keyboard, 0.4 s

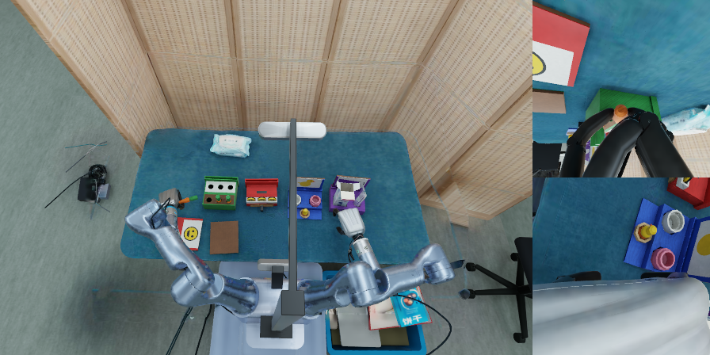R 291 1196 429, -43 87 25, -24 -38 89, 42, tips -10 93 120, -25 127 143, -25 80 84, -39 82 69, -57 80 62. L -376 1288 555, 57 77 29, -39 -6 92, 15, tips 24 95 110, 55 108 136, 46 80 85, 53 84 62, 67 80 48. Camera 1366, 0 88 47, 100 0 0

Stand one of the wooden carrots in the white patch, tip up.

R> x2 L> d33 r39 w21 e6 j15 x10
